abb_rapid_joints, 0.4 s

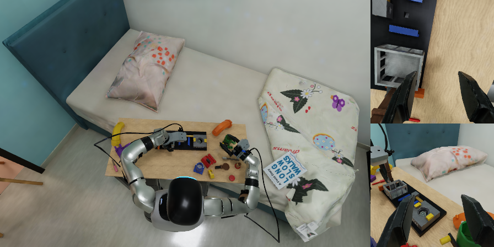R joints -16 -73 0 13 65 4 57, 333 -214 289, 67 74 0, 74 -67 0, 60. L joints -87 48 -74 8 -44 52 -50, 319 68 195, 7 -26 -96, -98 -18 -2, 53. Camera -105 -14 1226, 48 1 -87, 6 -100 2
T_ROB_R: MoveAbsJ [-16.5,-73.4,-0.4,13.3,64.5,4.0,56.6], vmax, fine, tool0;
T_ROB_R: g_MoveTo 60.4;
T_ROB_L: MoveAbsJ [-86.5,47.5,-74.1,7.5,-44.3,52.0,-50.3], vmax, fine, tool0;
T_ROB_L: g_MoveTo 53.5;

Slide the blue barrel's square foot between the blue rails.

T_ROB_L: MoveAbsJ [-49.9,46.3,-46.0,-29.0,-69.9,49.6,3.2], vmax, fine, tool0;
T_ROB_L: g_MoveTo 54.2;
